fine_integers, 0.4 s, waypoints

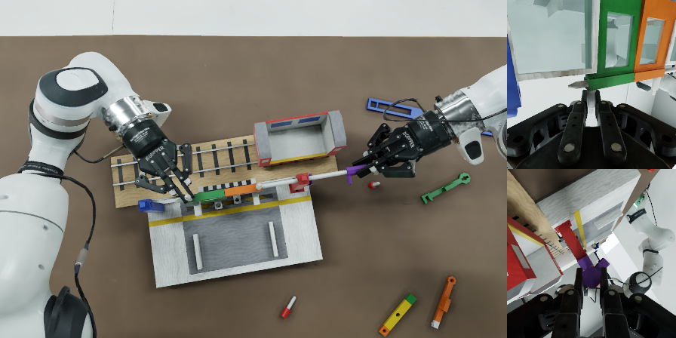R 564 -214 171, -41 80 -44, -84 -14 53, 18. L 506 135 194, -78 -62 0, 62 -78 -3, 12. Camera 454 15 873, 15 -1 -99, 0 -100 1
56421,-21377,17105,-16145,18775,14991,1835,50553,13528,19360,18357,6670,-18540,1223

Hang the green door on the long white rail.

56261,-20135,17282,-16216,18835,14846,29,50518,13490,19227,18248,6763,-18422,38
